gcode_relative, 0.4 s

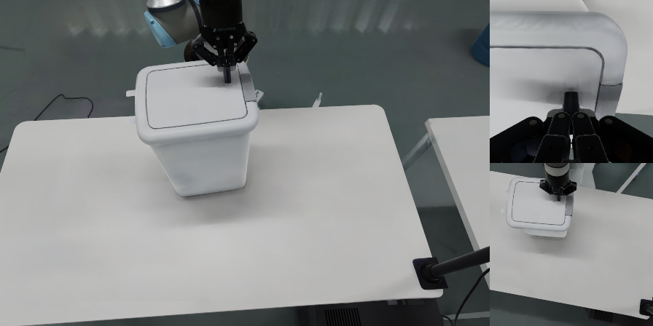R 376 246 355, 22 15 -97, -56 83 0, 0. Camera 797 476 864, -43 -19 -88, -42 91 1

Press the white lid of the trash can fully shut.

G91 G1 X-0.1 Y-0.1 Z-4.5
